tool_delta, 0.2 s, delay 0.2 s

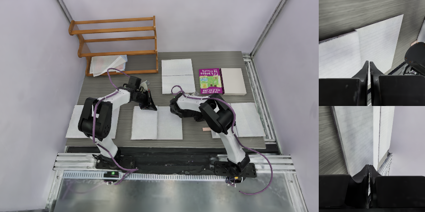R 244 893 405, 84 47 26, 48 -87 1, 0. L -65 888 465, 64 75 17, 76 -65 0, 0. Camera 949, -4 88 47, 100 5 0

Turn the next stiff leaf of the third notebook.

R498573539501506495500 L500500500500500500500
